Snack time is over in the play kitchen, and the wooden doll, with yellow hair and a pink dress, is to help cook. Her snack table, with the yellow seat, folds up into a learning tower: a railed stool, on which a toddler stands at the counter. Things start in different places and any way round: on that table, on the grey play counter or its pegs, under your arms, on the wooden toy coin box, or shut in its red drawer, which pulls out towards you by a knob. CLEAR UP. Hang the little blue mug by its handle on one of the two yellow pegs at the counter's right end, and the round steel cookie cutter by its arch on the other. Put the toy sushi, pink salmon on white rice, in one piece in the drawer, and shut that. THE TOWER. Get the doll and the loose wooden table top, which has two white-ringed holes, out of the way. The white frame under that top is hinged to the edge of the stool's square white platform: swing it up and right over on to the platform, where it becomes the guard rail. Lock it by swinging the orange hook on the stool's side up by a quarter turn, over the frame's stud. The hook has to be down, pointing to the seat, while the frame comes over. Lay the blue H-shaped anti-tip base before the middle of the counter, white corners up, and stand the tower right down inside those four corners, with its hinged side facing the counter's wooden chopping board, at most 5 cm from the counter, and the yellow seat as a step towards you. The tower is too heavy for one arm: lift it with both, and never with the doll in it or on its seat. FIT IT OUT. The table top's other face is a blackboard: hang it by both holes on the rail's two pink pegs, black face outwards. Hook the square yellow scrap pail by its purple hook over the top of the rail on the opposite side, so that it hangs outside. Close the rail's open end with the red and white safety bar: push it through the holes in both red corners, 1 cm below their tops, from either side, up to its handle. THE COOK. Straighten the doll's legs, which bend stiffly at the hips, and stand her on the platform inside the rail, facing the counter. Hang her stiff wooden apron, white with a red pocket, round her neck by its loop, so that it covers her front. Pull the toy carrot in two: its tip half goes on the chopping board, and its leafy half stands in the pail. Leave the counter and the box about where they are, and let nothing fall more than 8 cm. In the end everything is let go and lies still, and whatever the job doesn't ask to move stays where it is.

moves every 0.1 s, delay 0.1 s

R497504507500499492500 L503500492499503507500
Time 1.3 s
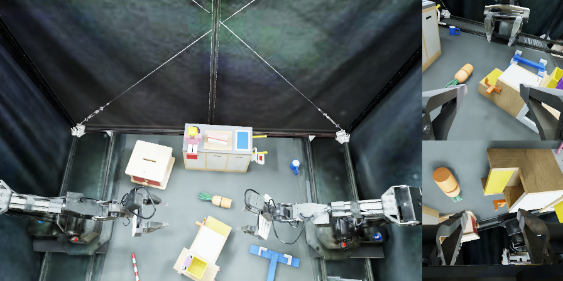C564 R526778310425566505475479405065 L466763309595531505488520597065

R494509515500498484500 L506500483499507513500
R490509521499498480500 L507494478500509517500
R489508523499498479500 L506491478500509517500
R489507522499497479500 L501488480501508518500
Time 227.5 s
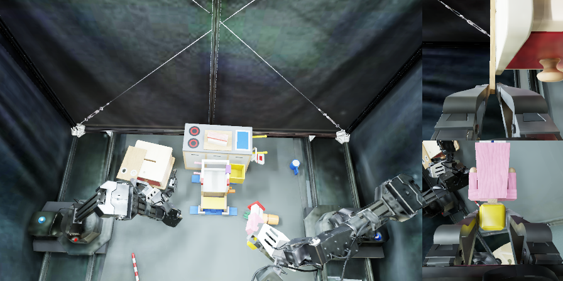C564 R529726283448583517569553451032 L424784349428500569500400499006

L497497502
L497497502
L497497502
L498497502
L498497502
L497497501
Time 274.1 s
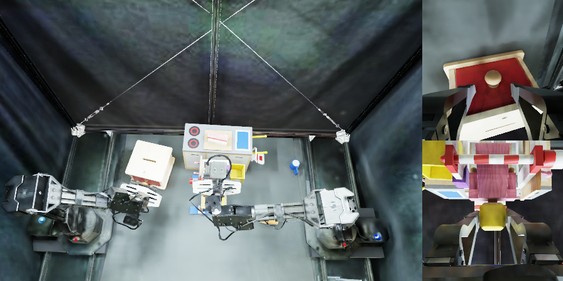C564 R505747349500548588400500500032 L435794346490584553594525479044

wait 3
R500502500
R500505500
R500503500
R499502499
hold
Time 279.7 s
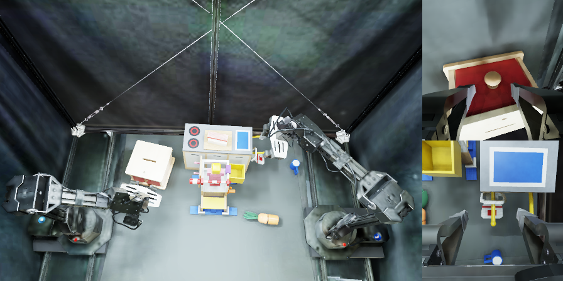C564 R547756370472596506504495600064 L435794346489584553594526479044

R493516498
R494516499
R493515498
R493513497
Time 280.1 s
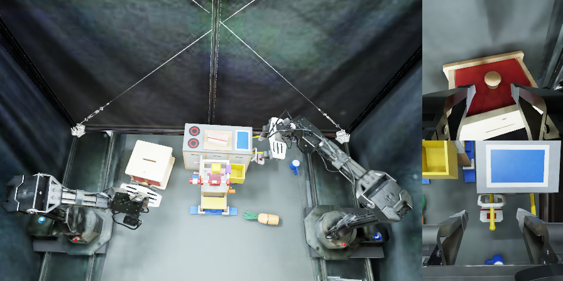C564 R547760371470595506506496600064 L435794346489584553594526479044

R493513496497499501500
R493512495498499501500
R494511496
R494508496
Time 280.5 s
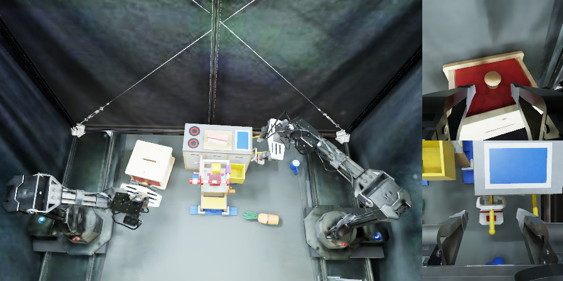C564 R546763372469595505507497600064 L435794346489584553594526479044

R495505496
R495505495
R495506495
R496504496
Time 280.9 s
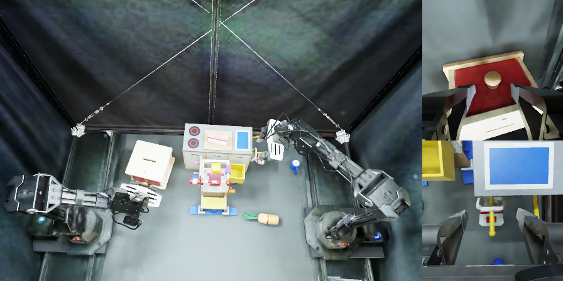C564 R546764372469595505507497600064 L435794346489584553594526479044

R498502498
R498501499
R499501499
R499502498
R498501499
R499502499
R499502499
R499501499
R498501499
hold
R499501499
R498500499
R498501499 L499505503
R499501499 L499510506
R498501499 L497512507
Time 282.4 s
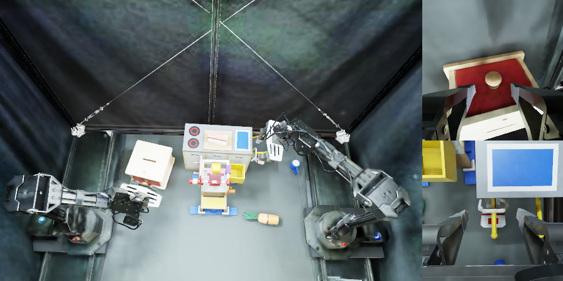C564 R545764371469595504506498600064 L435795346490584553594525478044

L496509507
R498501499 L495508506
R498500499 L495508506
L495508506
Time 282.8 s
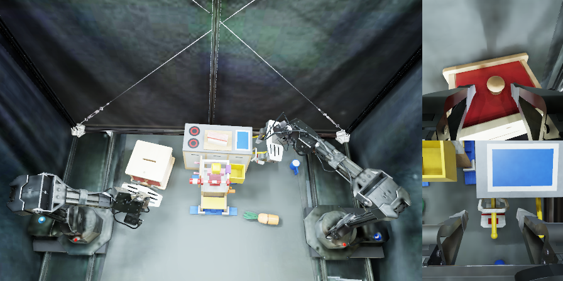C564 R545764371469595504506498600064 L435797347490584553594525477044

R498501499 L495509507
L495509507
R499501498 L495507506
R498500499 L496504504
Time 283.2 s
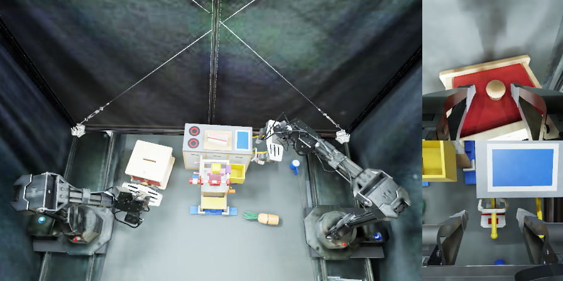C564 R545764371469595504506498600064 L435800348490584553594525477044

R498501499 L496502503
R498500499 L495502503500499500460
R498501499 L495502503500499500460
R499500499 L496502502500499500471
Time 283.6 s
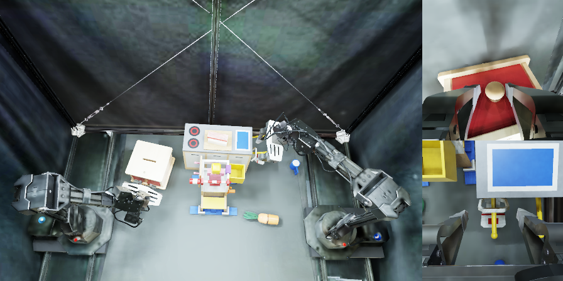C564 R545764371469595504506498600064 L434800349490584553594525477027

R498501499 L498501501500499500478
R498501499 L498501501500499500478
L498501501500499500478
R498500499 L499502501
R498501499
L498501501
R499501498 L499501501
hold
R498501499 L498501501
R498501499 L498501501
L498501501
L498501501
R498501499
L498502501
hold
L498501501
hold
L498501501
L496502491
L493502480
L492501471
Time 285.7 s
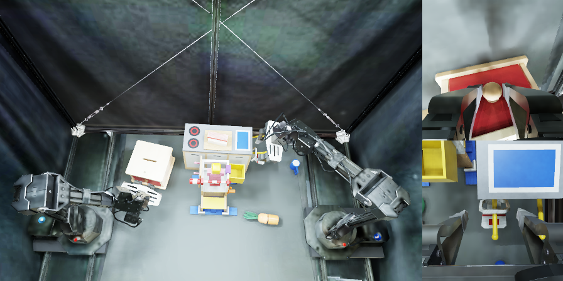C564 R545765371469595504506498600064 L434800348490584554594525478023

L491502467
L490502468
L490502468
L492502479
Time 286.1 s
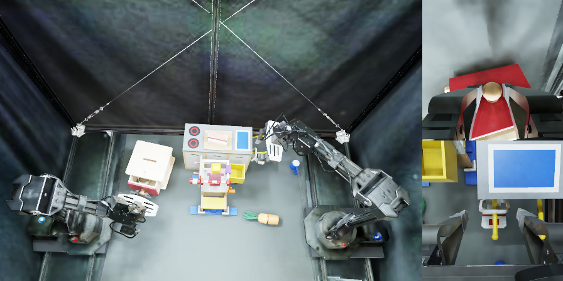C564 R544765371469595504506498600064 L431800338490583554594525478023

L492502481
L493502481
L493501480
L494501486
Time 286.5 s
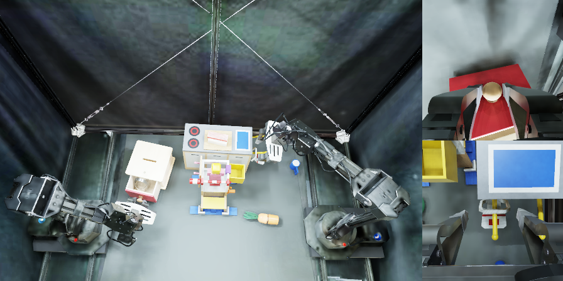C564 R544765371469595504506498600064 L430800331490583554594525478023

L494501489
L494501489
L494502489
L494501490
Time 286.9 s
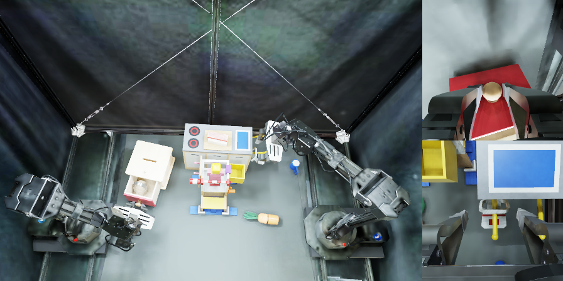C564 R544765371469595504506498600064 L429800327490583554594525478023

L494502490
L494502490
L494502491
L495501495
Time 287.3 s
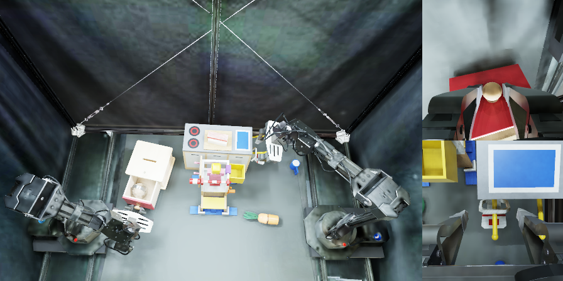C564 R544765371469595504506498600064 L428800324491584554594525478023

L496501497
L497501498
L497501498
L496501498
L497501498
L497501498
L496501499
L496501499
L496501499
L496501498
L496501499
L497501499
L497501499498499500516
L497501499499499500516
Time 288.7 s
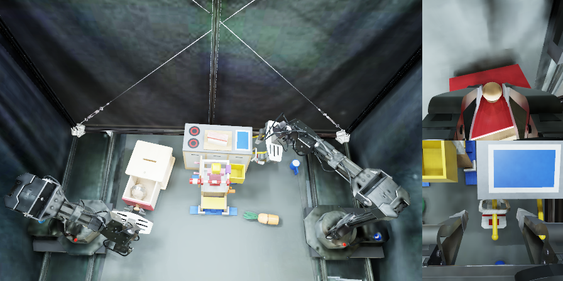C564 R544765371469595504506498600064 L428800323491584554594525478024

L497501499499499501513
L498500500
hold
L497500501
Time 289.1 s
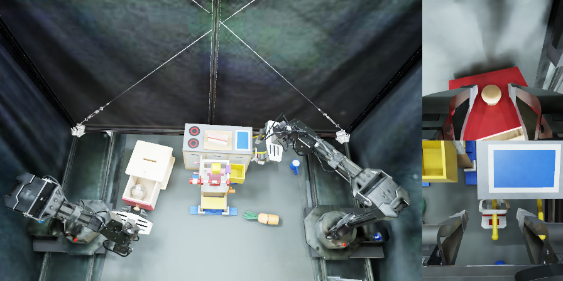C564 R544765371469595504506498600064 L428801323490584553594525478038

hold
R498506500
R497511500
R496514500
R498514497
R499512497
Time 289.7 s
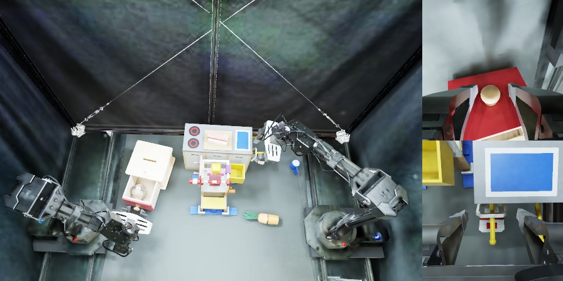C564 R543766372468595505506497600064 L427801323490584553594525478038

R500513497
R499514497498499499500
R499515497
R499514497
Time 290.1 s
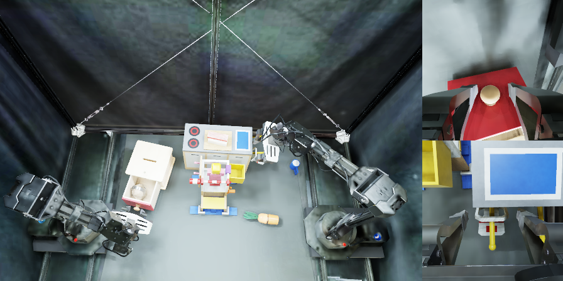C564 R542769372468595505506497600064 L427801323489584553594525478038

R499513497
R501511496
R501508496
R501507496499499499460
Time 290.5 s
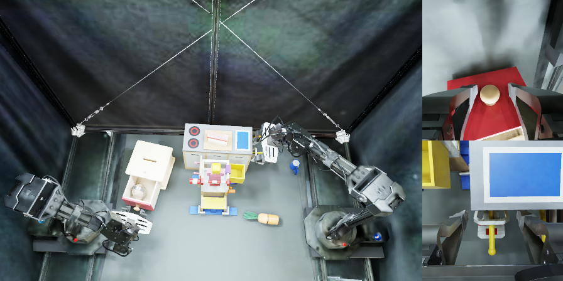C564 R542770372468595504506497600064 L427801323489584553594525479038

R501507496499499499460
R501507495498499499460
R501506496498499499460
R501506496499499499460
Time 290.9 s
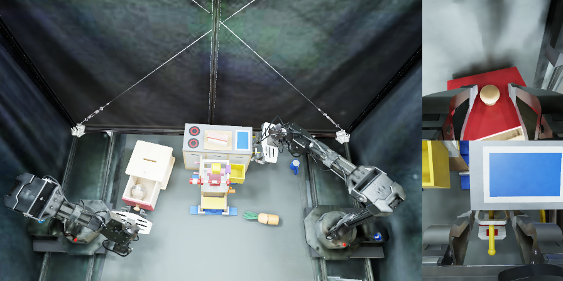C564 R542771372468595505506497600047 L427801323489584553594525478038

R501506496499499499460
R501506496
R501506496
R501506496
R501506496
R501506495
R501506496
R501506496
R501505496
R501506496
R501506496
R501506496
R501506496
R501506496
R501506495
R501506496
R504501495 L502489492
R506495495 L503476484
R516492495 L506464483499497497500
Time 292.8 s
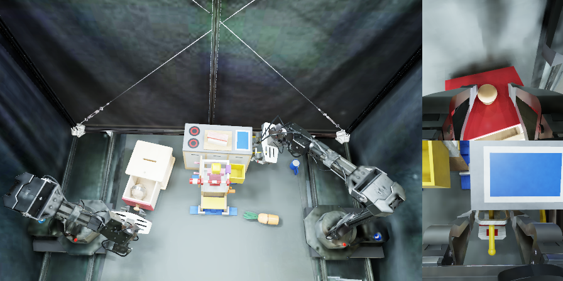C564 R542771372468594505505497600047 L426800323488584553594526479038

R524489497 L505459487498493496500
R522490501 L505468492497493496500
R528491502 L503468499497489495500
R532491500 L503465505496484493500
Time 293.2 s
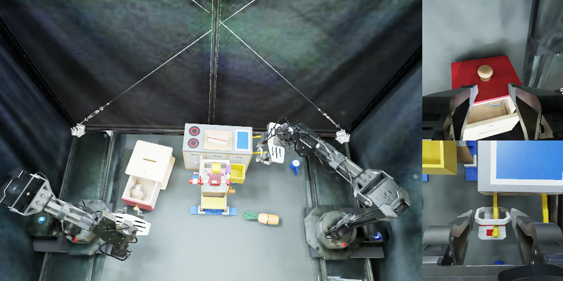C564 R547768370468595503503498600047 L427788319487585551596524485038

R537490499501499499490 L502468509495480492491
R539490499501497498490 L502474509495480492491
R528493498503490495490 L502483510495479491494
R519496497504485492490 L503489510495479491500
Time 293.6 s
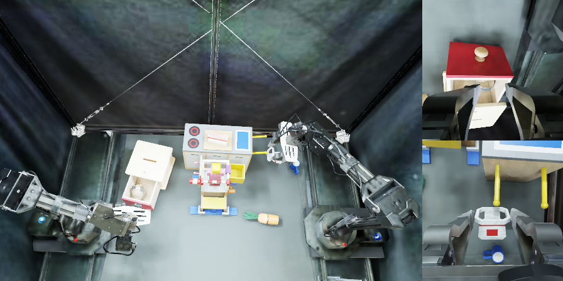C564 R558765370470595503498496600047 L427779322483588544598517505030

R510497497505482491490 L503493510495479491500
R505496498506481491490 L504495510496479491500
R502494500506481491490 L505496510496479490500
R501494501506481491490 L505496510496479490500
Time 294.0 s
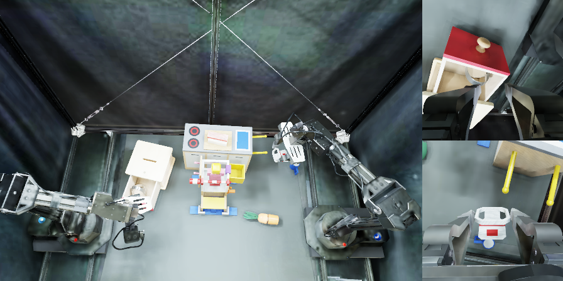C564 R562764368478597502478493597047 L426777325480591536596510526029

R502495502506480490490 L505496510495479490500
R502494503506480490490 L504496511495479490500
R502494503506481490490 L505496511496479490500
R502493503505481490490 L505496510496479490500
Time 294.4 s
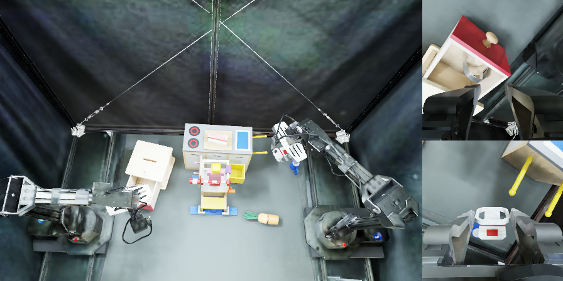C564 R563763368488599504453491588047 L426778328481595526587504548029

R502492504505481490490 L506495510496479490500
R503491505505481490490 L506495511496479490500
R502491505506481490490 L505495512496479490500
R502490505506481490490 L505495512496478490500
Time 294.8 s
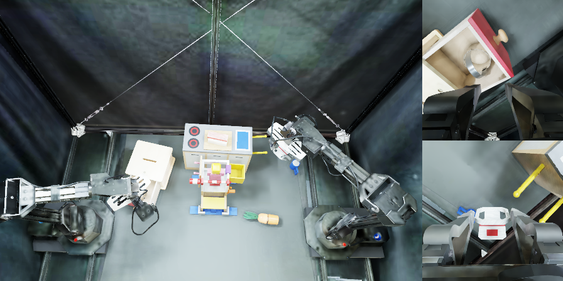C564 R563761368499600508430494571047 L426778332484597516571500570029

R501489505505481490490 L506495513496478490500
R501489506505481489490 L506495512496479490500
R502488507505481489490 L506495512496479491500
R501487507505481489490 L506495513496479491500
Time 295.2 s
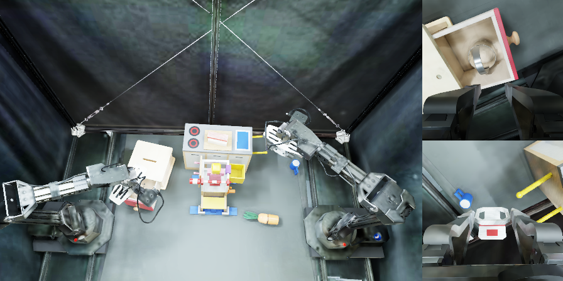C564 R564758368507599513416499554047 L426778335489599508554499584029

R501486507505482488490 L506500514497479491500
R501485507506482488490 L506504514497478490500
R500483507506482488490 L506518510498484493500
R500484507505483488490 L503531505498491496500
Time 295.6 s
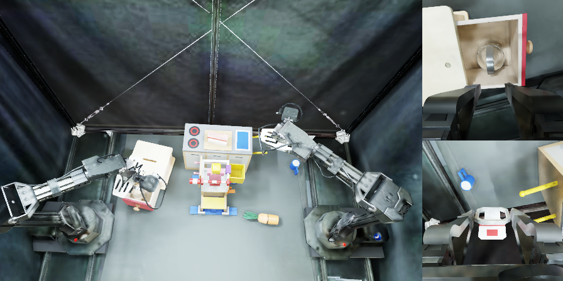C564 R564754369518596522405511528047 L427779340499600502529499596029

R500488506504490492490 L503525502499496498500
R500487506504490492490 L502512501
R500484508504487490490 L502503500
R498481507505484488490 L502501501
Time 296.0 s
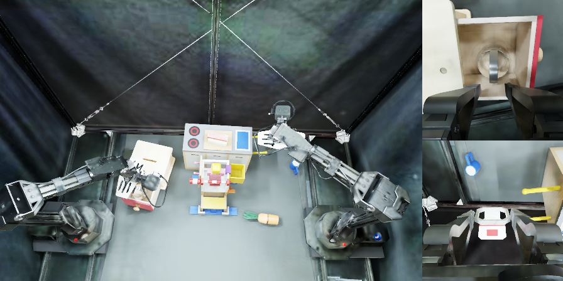C564 R564751370524593528403522512047 L427786341500600501525499597029

R498479507505483487490 L502501500
R498479506505484487490 L502500500
R498479506505487489490 L502500500
R498482506504490491490 L502500501
